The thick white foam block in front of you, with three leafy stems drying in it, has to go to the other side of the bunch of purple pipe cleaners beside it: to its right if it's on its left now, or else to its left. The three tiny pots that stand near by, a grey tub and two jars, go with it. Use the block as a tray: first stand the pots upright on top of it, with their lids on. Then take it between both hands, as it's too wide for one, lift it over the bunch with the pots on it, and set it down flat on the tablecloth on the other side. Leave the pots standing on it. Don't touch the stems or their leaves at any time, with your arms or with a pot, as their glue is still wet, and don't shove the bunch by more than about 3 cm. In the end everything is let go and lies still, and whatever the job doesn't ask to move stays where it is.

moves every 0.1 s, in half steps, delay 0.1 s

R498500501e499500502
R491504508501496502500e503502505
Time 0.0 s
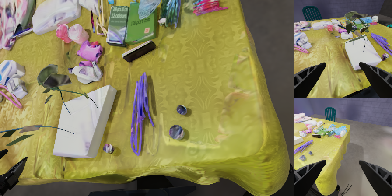C560 R540610287468558575591498541083e531613180 L338643279527559576594500467083e373620171

R484508518503492503500e505506512
R475512528505488506500e509510519
R464514535505484506500e509512526
R456518541506482508500e512512531
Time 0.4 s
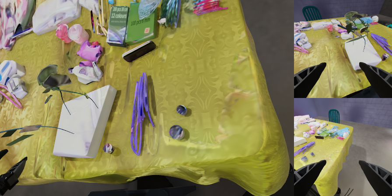C560 R536612291461555574588499547082e532614183 L338643279527559576594500467083e373620171

R448520547508480509500e512514535
R439522550508476509500e514514542
R427522553508474509500e517514547
R419524555508472509500e516512551
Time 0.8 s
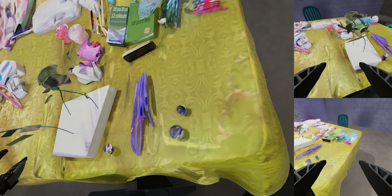C560 R523616303445548569578501562082e535617191 L338643279527559576594500467083e373620171

R412526550508470509500e517510553
R406526549506470508500e517508555
R401528543506470508500e516506557
R397530538506468508500e516504557
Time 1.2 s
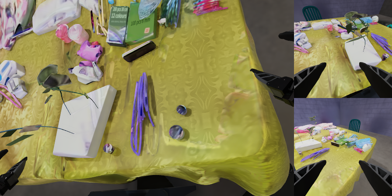C560 R506621311431542559565501576082e538619201 L338643279527559576594500467083e373620171

R396536531505470506500e516500557
R399538524505470504500e514496557
R402542514503470503500e515494555
R408548508502474501500e515490555
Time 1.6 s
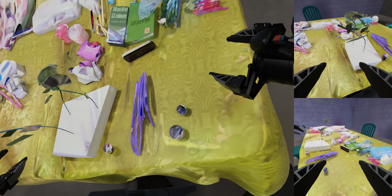C560 R485628317418536544547499588082e541618212 L338643279527559576594500467083e373620171

R414552501500474500500e514488550
R423556493499476498500e514486550
R436558489499478496500e513482546
R446560484499480496500e512480541
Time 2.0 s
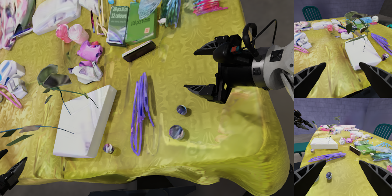C560 R468639317412536529531498595082e544616222 L338643279527559576594500467083e373620171

R460564481497484495500e514480538
R469564478495484494500e513480533
R480564477496486493500e512480531
R489560480498490493500e511480526
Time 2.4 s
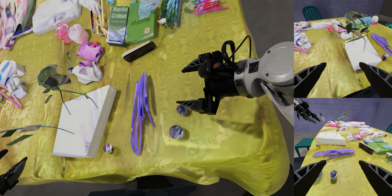C560 R460651313410540518519499598082e547612230 L338643279527559576594500467083e373620171

R496556478498492493500e510480522
R502552480496494493500e509482519
R507544483498494493500e507484517
R510538486498494493500e507486512
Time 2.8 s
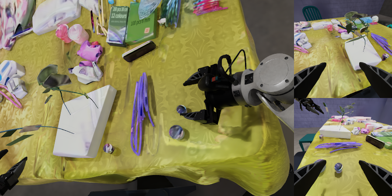C560 R459662309411544512513499599082e549608234 L338643279527559576594500467083e373620171

R510530488497498495500e505488510
R507522492e505490506
R506514494499498498500e503496505
R504506499e499498502
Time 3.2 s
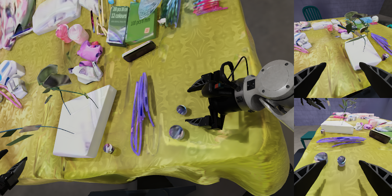C560 R461667307412546510511500599082e550606236 L338643279527559576594500467083e373620171

hold
hold
hold
hold
R492506500500500500470
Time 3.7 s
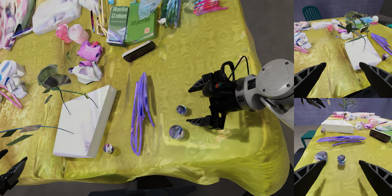C560 R461668307412547509511500599082e550606236 L338643279527559576594500467083e373620171

R485512500500500500470
R483514501500500500483
R482514503
R482512503
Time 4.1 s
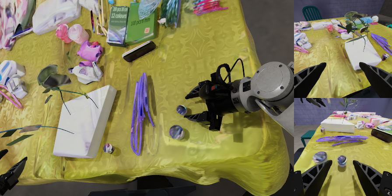C560 R458670307412547509510500599053e548608237 L338643279527559576594500467083e373620171

R482512503
R482514503
R482514503
R484512504
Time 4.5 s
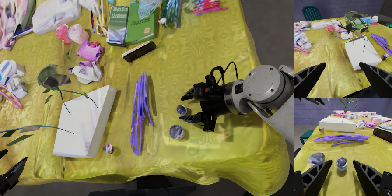C560 R455673307412547509510500599053e546610238 L338643279527559576594500467083e373620171

R484512504
R491508502500502500461
R498502501500500500461
R500500500500500500475
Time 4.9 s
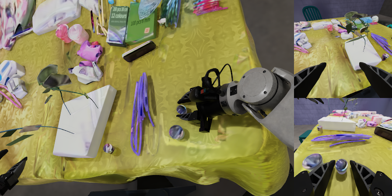C560 R452675307412547509511500599032e544612239 L338643279527559576594500467083e373620171

R500500500500500500489
R500500500500500500489
R500500500500500500489
R492482500500502500490
R484466499500504500490
R452450498502512501490
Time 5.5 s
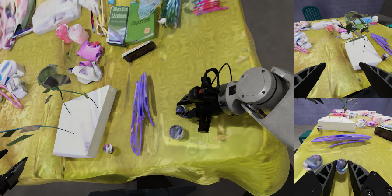C560 R451673307413547510512501599025e544612238 L338643279527559576594500467083e373620171

R425444498502520501490
R409436489501518502490
R409436489501518502490
R413438490501518502490
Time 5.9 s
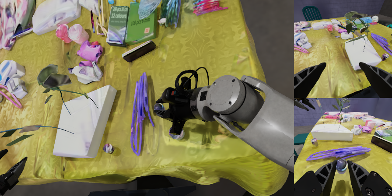C560 R437663307415548523526500597025e543614237 L338643279527559576594500467083e373620171

R417440491501518504490
R451462496501510504490
R485484495
hold
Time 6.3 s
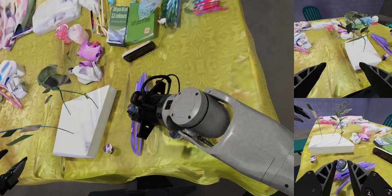C560 R424654306417547531535500594025e538619237 L338643279527559576594500467083e373620171

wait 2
R479480502500506500490
R458464500500512500490
R435442493501514502490
R427438492501516502490
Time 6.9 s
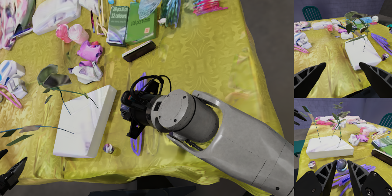C560 R419649307420548537542500591025e534622237 L338643279527559576594500467083e373620171

R436450489501510502490
R455466490499506502490
R470480497500506500490
R474484496502506501490
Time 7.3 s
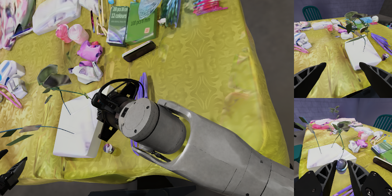C560 R408641306423547543549500587025e523628239 L338643279527559576594500467083e373620171

R476492497500506500490
R473496494499504502490e479504513
R474502496499506502490e483502514
R475506499
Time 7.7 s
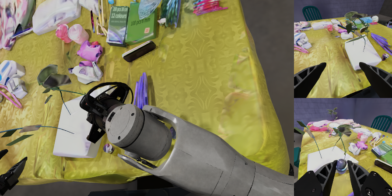C560 R404639305425547547554500584025e517631239 L338643279527559576594500467083e373620171

R474508496500504500490
R475510499501506498490
R476514495498504499490
R478516496498504499490
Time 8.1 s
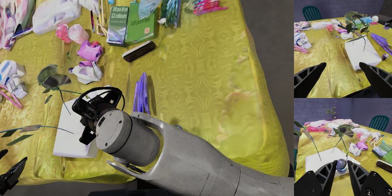C560 R399640305427547550557500582025e512632240 L338643279527559576594500467083e373620171

R480518496500504500490e489500507
R480520496500504500490e493498510
R482520499
R480518496500504500490
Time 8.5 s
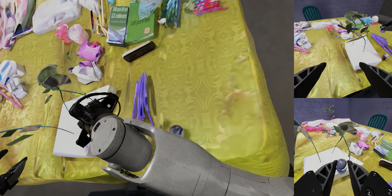C560 R395644305429547553559500580025e509633240 L338643279527559576594500467083e373620171

R482518499
R480520496498504499490
R482520499
R481518494500504500490e486502504
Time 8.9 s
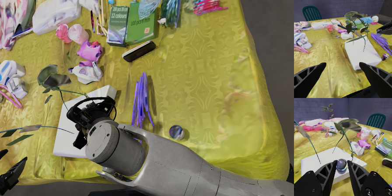C560 R391647305431547555562500578025e506634240 L338643279527559576594500467083e373620171

R489514497
R487510496
R487510500500502500490
R488512498
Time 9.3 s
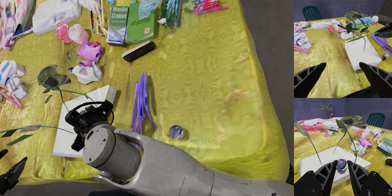C560 R389649305432547556564500577025e504634240 L338643279527559576594500467083e373620171

R489512497500504500490
R490512499
R489512497e492500506
R490510499500502500490
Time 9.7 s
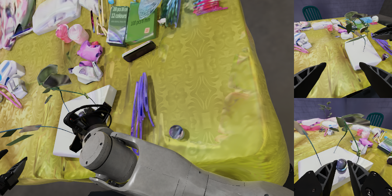C560 R387652305433547558565500576025e501635239 L338643279527559576594500467083e373620171

R490508499
R492506498
R494508498498502499490
R492508498
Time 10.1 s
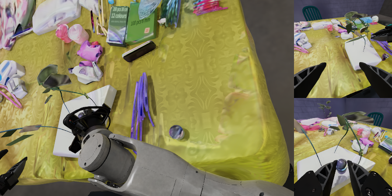C560 R385653305434547559567500575025e500635240 L338643279527559576594500467083e373620171

R492508498
R494506498
R496504499
R496504499502502501490
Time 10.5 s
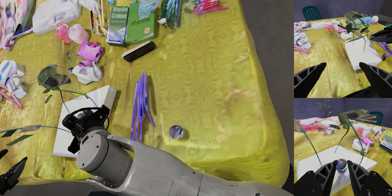C560 R384654305434547559567501574025e498635239 L338643279527559576594500467083e373620171

R494504498
R493506496
R496506499
R496506499
